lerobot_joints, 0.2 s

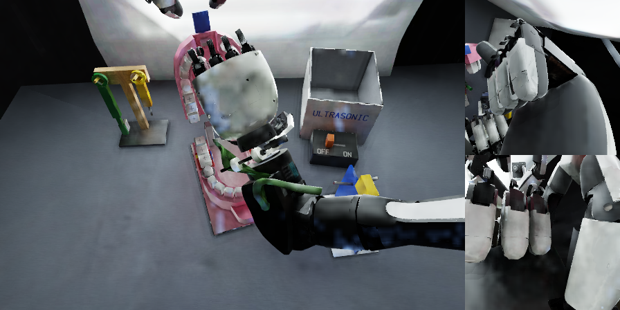R joints -38 -104 86 16 82 -114, 532 87 190, 62 70 -36, -40 -12 -91, 10, tips 39 90 67, 40 55 73, 25 72 4, 39 72 -9, 54 69 -26. L joints -8 -89 120 -48 56 166, 639 104 258, -1 0 -100, 27 -96 -1, 42, tips 30 -103 70, 31 -37 72, 17 -69 6, 32 -69 -7, 46 -70 -20. Camera 180 42 485, 59 3 -81, -1 -100 -5
{"right_j1.pos": -37.6, "right_j2.pos": -104.2, "right_j3.pos": 86.3, "right_j4.pos": 15.6, "right_j5.pos": 81.8, "right_j6.pos": -114.0, "right_grip.pos": 10, "right_thumb_x.pos": 38.5, "right_thumb_y.pos": 89.9, "right_thumb_z.pos": 67.1, "right_index_x.pos": 40.1, "right_index_y.pos": 54.6, "right_index_z.pos": 72.5, "right_middle_x.pos": 25.2, "right_middle_y.pos": 72.4, "right_middle_z.pos": 4.2, "right_ring_x.pos": 39.5, "right_ring_y.pos": 72.3, "right_ring_z.pos": -8.6, "right_little_x.pos": 54.4, "right_little_y.pos": 68.8, "right_little_z.pos": -25.8, "left_j1.pos": -7.7, "left_j2.pos": -89.4, "left_j3.pos": 120.4, "left_j4.pos": -48.2, "left_j5.pos": 56.2, "left_j6.pos": 165.5, "left_grip.pos": 44, "left_thumb_x.pos": 29.5, "left_thumb_y.pos": -103.0, "left_thumb_z.pos": 70.4, "left_index_x.pos": 31.2, "left_index_y.pos": -37.2, "left_index_z.pos": 72.2, "left_middle_x.pos": 17.4, "left_middle_y.pos": -68.8, "left_middle_z.pos": 5.9, "left_ring_x.pos": 31.6, "left_ring_y.pos": -69.0, "left_ring_z.pos": -7.4, "left_little_x.pos": 45.9, "left_little_y.pos": -69.7, "left_little_z.pos": -20.3}

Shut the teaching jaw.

{"right_j1.pos": -37.7, "right_j2.pos": -107.8, "right_j3.pos": 94.2, "right_j4.pos": 11.5, "right_j5.pos": 86.8, "right_j6.pos": -110.2, "right_grip.pos": 0, "right_thumb_x.pos": 38.6, "right_thumb_y.pos": 89.9, "right_thumb_z.pos": 67.1, "right_index_x.pos": 40.1, "right_index_y.pos": 54.6, "right_index_z.pos": 72.5, "right_middle_x.pos": 25.2, "right_middle_y.pos": 72.4, "right_middle_z.pos": 4.2, "right_ring_x.pos": 39.5, "right_ring_y.pos": 72.3, "right_ring_z.pos": -8.6, "right_little_x.pos": 54.4, "right_little_y.pos": 68.8, "right_little_z.pos": -25.7, "left_j1.pos": -7.8, "left_j2.pos": -89.8, "left_j3.pos": 120.7, "left_j4.pos": -48.1, "left_j5.pos": 56.0, "left_j6.pos": 165.5, "left_grip.pos": 41, "left_thumb_x.pos": 29.4, "left_thumb_y.pos": -103.8, "left_thumb_z.pos": 70.6, "left_index_x.pos": 31.2, "left_index_y.pos": -36.5, "left_index_z.pos": 72.4, "left_middle_x.pos": 17.4, "left_middle_y.pos": -68.8, "left_middle_z.pos": 5.9, "left_ring_x.pos": 31.5, "left_ring_y.pos": -69.0, "left_ring_z.pos": -7.5, "left_little_x.pos": 45.9, "left_little_y.pos": -69.7, "left_little_z.pos": -20.3}
